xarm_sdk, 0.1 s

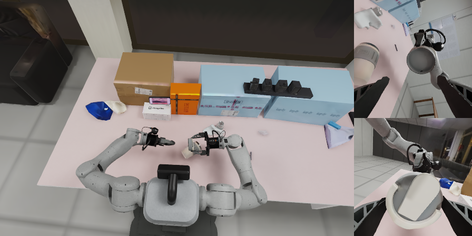R 341 -86 229, -9 99 -11, 98 11 19, 77. L 346 28 219, -5 -99 -15, -29 -13 95, 82. Camera -128 -28 1358, 50 3 -87, 6 -100 0
right.set_servo_cartesian([341.3, -86.4, 229.3, 120.4, -77.1, 155.2])
right.set_gripper_position(800)
left.set_servo_cartesian([346.5, 28.3, 218.9, 98.9, -16.3, -5.7])
left.set_gripper_position(844)

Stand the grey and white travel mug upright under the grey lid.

right.set_servo_cartesian([346.9, -113.2, 229.0, 132.2, -69.2, 148.3])
right.set_gripper_position(379)
left.set_servo_cartesian([350.8, 17.5, 212.5, 107.9, -17.9, -12.3])
left.set_gripper_position(850)
